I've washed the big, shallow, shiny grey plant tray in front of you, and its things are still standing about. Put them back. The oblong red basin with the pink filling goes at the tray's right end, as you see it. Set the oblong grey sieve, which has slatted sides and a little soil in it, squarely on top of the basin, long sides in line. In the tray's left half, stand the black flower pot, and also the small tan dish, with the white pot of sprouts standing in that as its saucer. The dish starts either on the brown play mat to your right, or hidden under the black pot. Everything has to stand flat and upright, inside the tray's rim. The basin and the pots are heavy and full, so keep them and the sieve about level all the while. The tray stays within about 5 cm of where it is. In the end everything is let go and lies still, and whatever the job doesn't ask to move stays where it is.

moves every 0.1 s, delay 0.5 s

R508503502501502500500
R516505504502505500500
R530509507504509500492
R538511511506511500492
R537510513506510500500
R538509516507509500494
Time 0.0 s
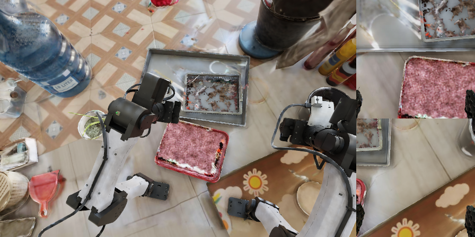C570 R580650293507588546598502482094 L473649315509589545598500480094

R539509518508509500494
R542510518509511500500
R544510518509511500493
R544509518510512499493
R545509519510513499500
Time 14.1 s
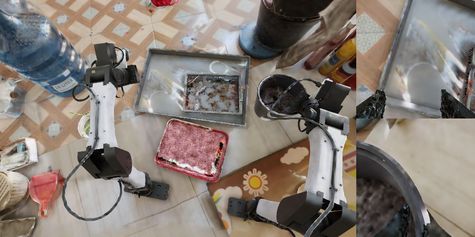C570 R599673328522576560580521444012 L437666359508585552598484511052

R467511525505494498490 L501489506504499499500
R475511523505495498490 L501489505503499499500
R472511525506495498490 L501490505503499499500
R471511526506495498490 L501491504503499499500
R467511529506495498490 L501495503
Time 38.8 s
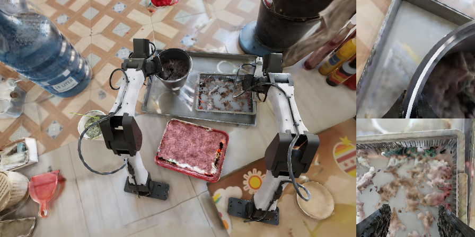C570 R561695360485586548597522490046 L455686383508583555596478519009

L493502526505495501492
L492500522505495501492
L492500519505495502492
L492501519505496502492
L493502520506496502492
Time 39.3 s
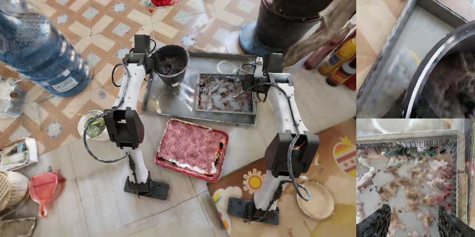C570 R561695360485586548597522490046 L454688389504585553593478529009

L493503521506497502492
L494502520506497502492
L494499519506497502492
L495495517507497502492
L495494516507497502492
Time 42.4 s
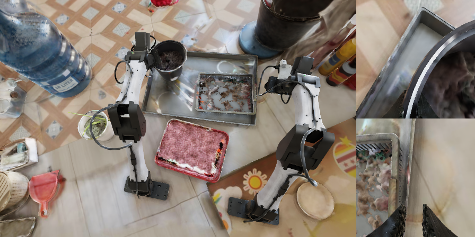C570 R588704360480586548596527492015 L451692396500583556592478533009

R479516507504497501500 L500497500
R475508509504497501500 L501497500
R472506507503497501500 L501498500
R473505505 L500498500
R475504503 L500498500
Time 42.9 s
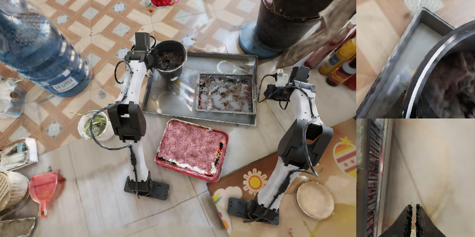C570 R588718358478587545596528493007 L451692396500583556592478533009

R477502503 L500498500
R482500502 L500498500
R479499502 L500498500
R475498502 L500498500
R472498502501498503500 L500498500
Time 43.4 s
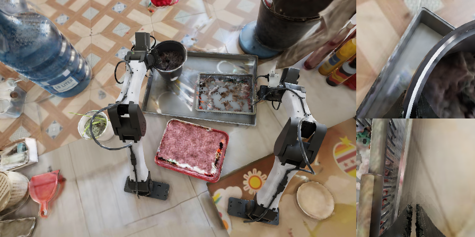C570 R580720360476586546596528497007 L451692396500583556592478533009

R472497501501498503500 L500498500
R471497501501497504500 L500498500
R471497501502497504500 L500498500
R471496501502497504500
R471496500502497504500 L500498500
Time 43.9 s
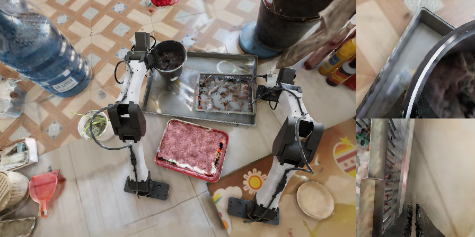C570 R580721361479586546596526494007 L451692396500583556592478533009

R472495500502497504500
R475495500502497504500 L500498500
R477494500502497504500 L501498500
R478493500502497504500
R478493500502497503500
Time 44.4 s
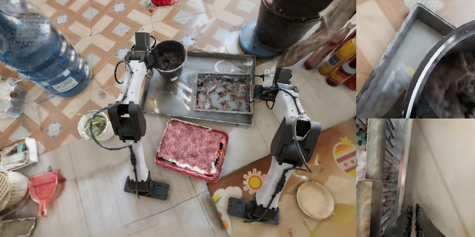C570 R577722362480586546596526494007 L451692396500583556592478533009

R480492500502497503500
R485491500502497503500
R493490501502498502500
R500491502
R503492502
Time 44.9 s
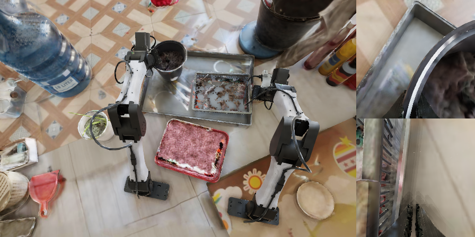C570 R575723362479586546596526494006 L451692396500583556592478533009

R503494502
R503495501
R504497501
R504497501
R504498501
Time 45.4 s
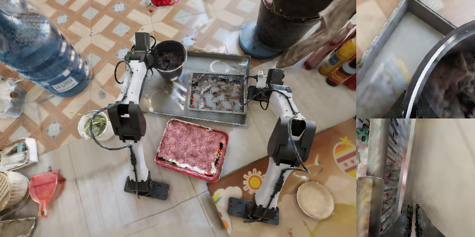C570 R570722361476586545596529496006 L451692396500583556592478533009

R503498501
R503498501
R503499501
R503499501
R503499501
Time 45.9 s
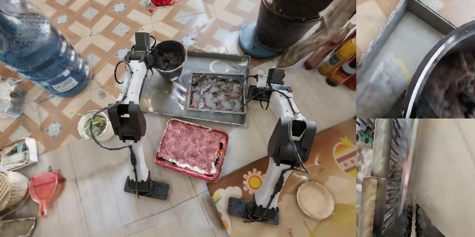C570 R569721362475585546595530497006 L451692396500583556592478533009

R502499501
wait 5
R501502499
R501502499
R501502499 L498502505
R500502499 L495506511
R500502499 L496505511
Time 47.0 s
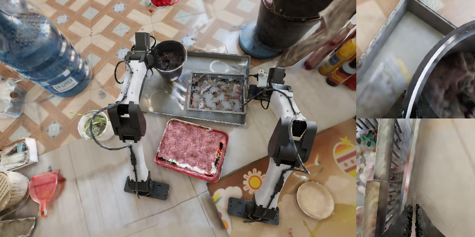C570 R570720362475585547596529497006 L451692396500583556592478533009

R501502499 L495513512
R501502499 L494528511496501500492
R501502499 L493539510494501500492
R500502499 L494541509493501500492
R501502499 L496545507493501500492
R501502499 L498546505493501500492
L499546504493502500492
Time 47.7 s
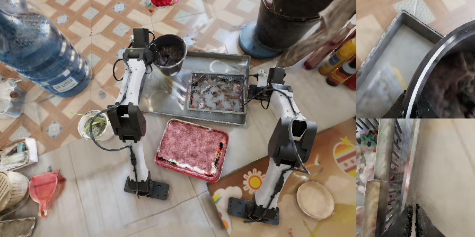C570 R570720362475585547596529497006 L451684399500579562592476531009

R500502499 L499546505493502500492
R500502499 L499547504493502500492
R500502499 L500548504494502500492
R501501499 L499549504493502500492
L499549504493502500492
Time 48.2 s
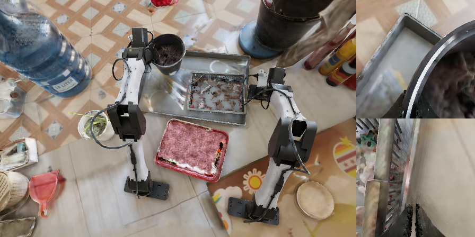C570 R570720362475585547596529497006 L449686400499579561592476532009

R501502499 L499546504494502500540
L499546504494502500540
L497552498490501502529
L493572484480501505500
L491584479475500506500
L492584478474500505500
L493581479475500505500
L495575479477500504500
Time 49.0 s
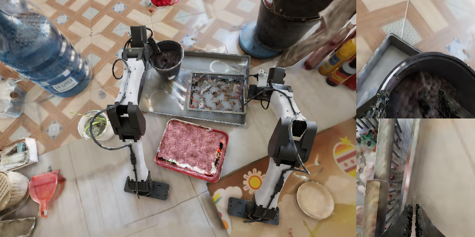C570 R570720362475585547596529497006 L451676407504567574590466526048

L497560480480500504500
L497536484486500503500
L497514490493500502500
L498500495497499501500
L499496498
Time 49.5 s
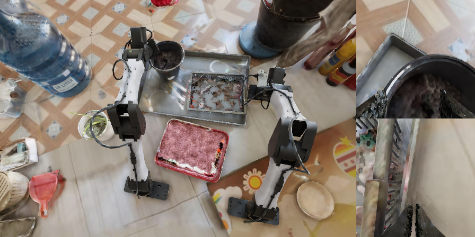C570 R570720362475585547596529497006 L450688406503574567591470528049

L499495500
L500493502
L500492503
L501493503
L501496502
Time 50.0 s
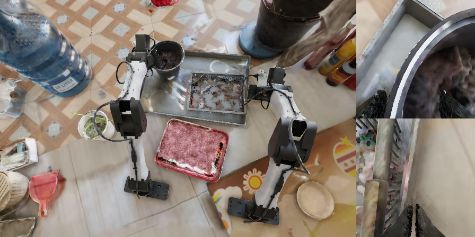C570 R570720362475585547596529497006 L449699401502582557592477532049

L501497502
L501497501
L501497501
hold
hold
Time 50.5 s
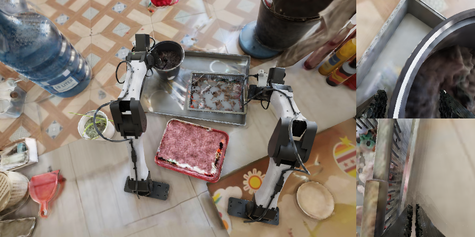C570 R570720362475585547596529497006 L449698401501582557592477532049

R504493499 L499490500
R509485498 L497481499
R509468495 L495468498
R511450495 L494463495
R503435491503500500512 L491459485
R495425487504499500512 L489461475495501500500
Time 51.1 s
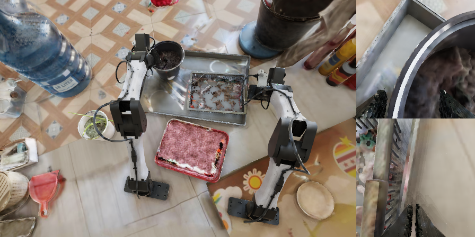C570 R570720362475585546596529497006 L449697401501582557592477532049

R489442487505494499509 L483481463491498500500
R487464489505490499500 L478491457490496500500
R487485491504486498500 L475491452491494500500
R487497492502488500500 L481485464496495500500
R484498490502487500500 L480481466499494500500
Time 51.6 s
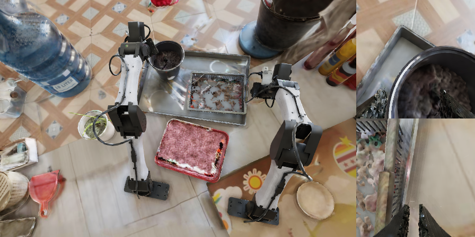C570 R572708359476586546596529497018 L447676402500577563591474531049

R480496489503485500500 L478484465499494500500
R477493489505483500500 L473488460498492500500
R479490492505486500500 L477486471501494500500
R478489493506486500505 L477484471502493500500
R478490493506485500505 L477485469501493500500
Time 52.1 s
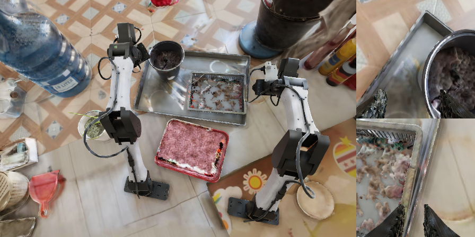C570 R570700357475584547597524509021 L439675389497584555589478539049

R475492491507483500500 L474486464501492501500
R479491494506486501500 L478486472501494501500
R478491494507485500500 L478487470501494501500
R478489495508484500500 L478488468500494501500
R475490492509483500500 L474492460498493500500
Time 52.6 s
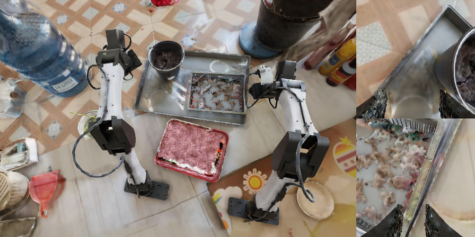C570 R566700353470584545595521524025 L430674376493586550585479548049

R478489496508486501500 L480491468499494501500
R478489496508486500500 L480493465498494501500
R478489497509485500500 L481496461497494500500
R476490494509483500500 L476498455496492500500
R479490496508486501500 L481498463496494500500
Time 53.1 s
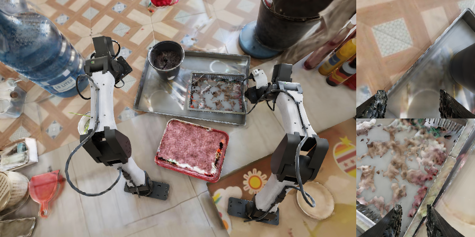C570 R560700350465584542590517540025 L420670366487586549581480556049

R479490496508485501507 L482498463496494500500
R477490495509484501507 L482501461495493500500
R475490492509483500500 L477504454494491500500
R478490494508486501500 L483502461495493500500
R478489495508486501500 L484502462496494500500
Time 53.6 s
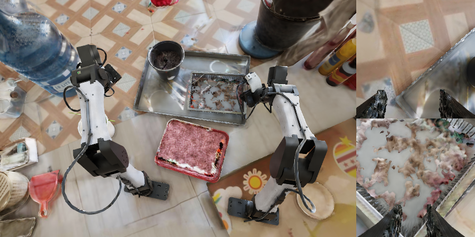C570 R554699347461583540583513555025 L410667354482587546574481565049

R478490494508485501500 L484504460495494500500
R475492492508483500500 L479507454494493500500
R478492493507486501500 L485505463495495500500
R478491492507485501505 L486506463496497500500
R478491491507485501505 L486509462496498500500
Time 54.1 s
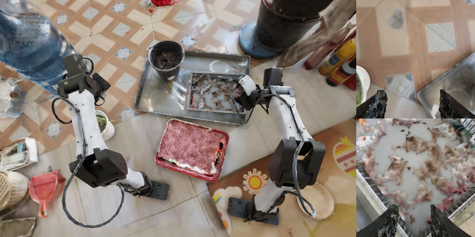C570 R549699344457582538573507568032 L401667344477588542567483573049

R476492489507483501500 L481511456496498500500
R478493490505486502500 L488507467
R478493489505486502500 L490507471498501500494
R477494487505485502500 L489510471499500500494
R475494485505483501500 L484513466499499499500
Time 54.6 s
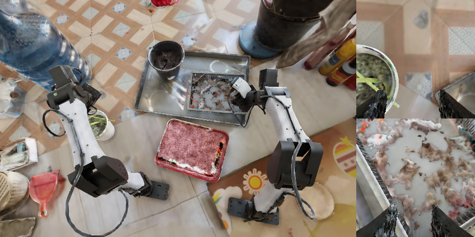C570 R544698342454581536562500579036 L392669331473590535558486580049

R478493487504486502500 L488509475
R478493486503486502500 L490508480502501500500
R479494485502486502500 L492509483502502500500
R479495484502486502500 L492510481502501500500
R479494485502487502500 L493508484502501501500
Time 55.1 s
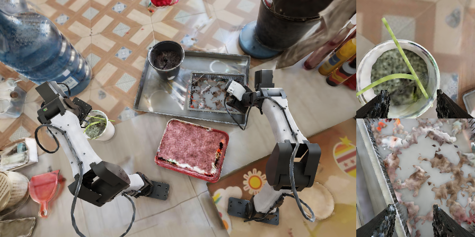C570 R538698340451580533548493588037 L383673316470592527550491586044

R483494486501490502500 L497505491503502501500
R482494486501489502506 L499504494503503501500
R482494485501489502506 L499503495503502500500
R482494485501489502500 L500504494503502500500
R482493486501489503500 L501504495503502500500
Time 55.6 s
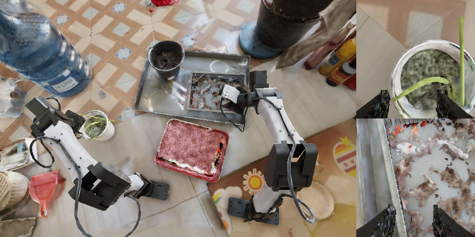C570 R533698338448580530534487593037 L376678306469592523545493589044

R484493486501490503500 L502505496503503500500
R484493486501491503500 L504502498503503500500
R484493487501491503500 L505500500503504500500
R485493487500492503500 L506499502503504500500
R487494488499494503500 L506499502504504500500
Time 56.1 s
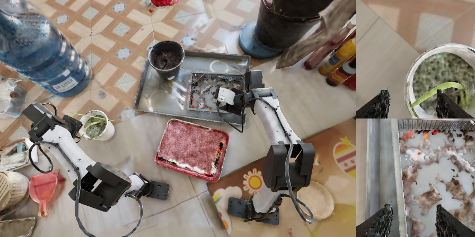C570 R529698337447581527523483596042 L373680303468592521543494590044

R490494489498496504500 L506499502504504500500
R491494490498497504500 L506499502504504500500
R491494491498498504500 L505499501503503500500
R492493491498498504500 L503499501
R493494492498498504500
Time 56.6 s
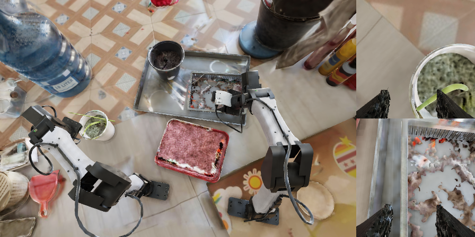C570 R527698335447581525514480597042 L373680302468592521543495590044

R495496494498499503500
R497499496
R498501498
hold
hold
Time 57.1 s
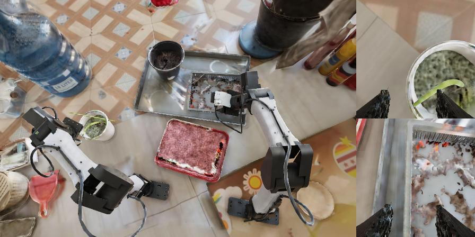C570 R525696334445580523513480597042 L374680303468591525546492588044

hold
hold
R501508501500501497500
R501514502500501494500
R502527505499503489500
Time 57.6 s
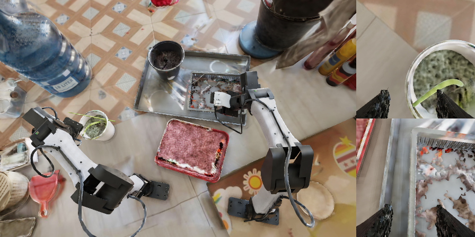C570 R524696333443579522512482598042 L374680303469592525546491588044

R505537510499504485500
R507543514500505486500
R509547517500505489500
R510542515499505492500
R509539515500504494500
R507533515501504495500
R506533515501503496500
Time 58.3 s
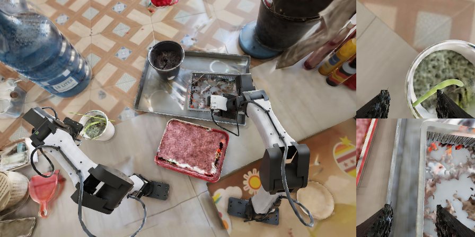C570 R522701331449584520510482598042 L374680303469592525546491588044

R506533513500503497500
R506528511499503497500
R506526510499503497500
R506525511500503497500
R506527511500503497500
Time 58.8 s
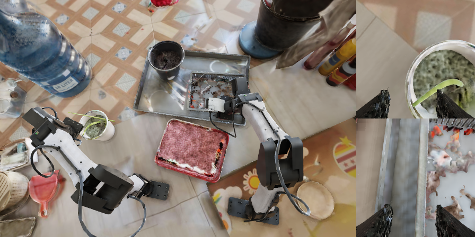C570 R524710333453586521510482598042 L374680303469592525546491588044

R506528510499503497500
R506529509499503497500
R507525508499503497500
R507522507499503497500
R506520507499503497500
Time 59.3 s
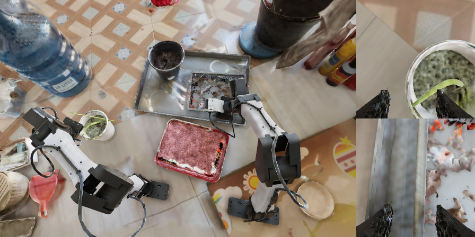C570 R524713334453586521510481598042 L374680303469592525546491588044

R507520507499503497500
R507520507499503497500
R507520507499503497500
R506517505499503497500
R504510504500502498500
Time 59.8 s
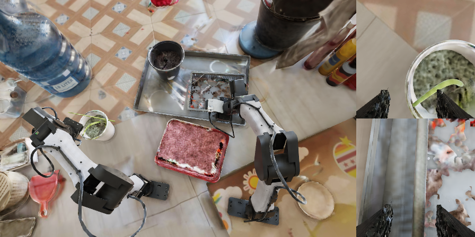C570 R524715335453586521510481598042 L374680303469592525546491588044

R503503503
R501500502
hold
hold
hold
hold
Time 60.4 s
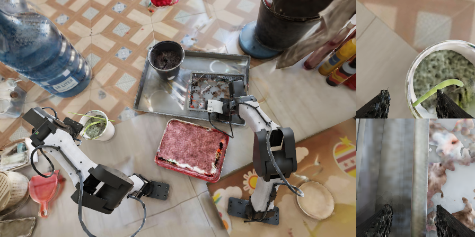C570 R525720336456587522512482598042 L374680303469592525546491588044

R500501499499500500460
R500501499499500500460
R500501499499500500480
R500501497498500500494
R500501496498500500494
R500501497498500500494
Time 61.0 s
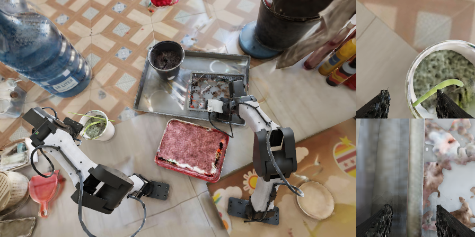C570 R525720336456587522512481597020 L374680303469592525546491588044

R500492497
R500484497
R500466497
R500449497
R506436497
R511426497
R525434495505503501494
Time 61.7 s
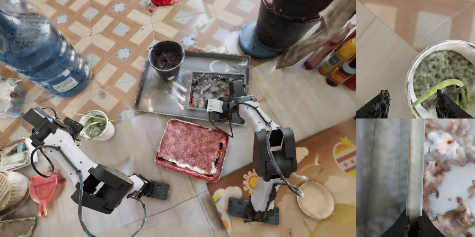C570 R525720337456587523512480597006 L374680303469592525546491588044

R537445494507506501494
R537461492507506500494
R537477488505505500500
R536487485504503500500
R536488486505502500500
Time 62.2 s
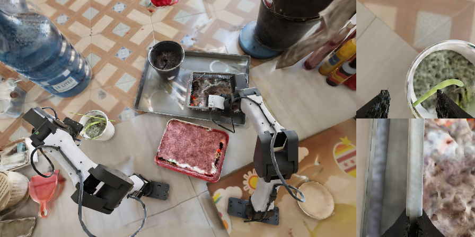C570 R527708336457589517514488598006 L374680303469592525546491588044

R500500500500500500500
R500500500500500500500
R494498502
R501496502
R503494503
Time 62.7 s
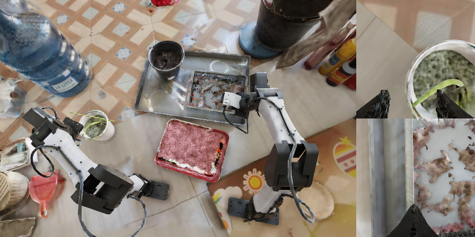C570 R544704332460589522526488596000 L374680303469592525546491588044

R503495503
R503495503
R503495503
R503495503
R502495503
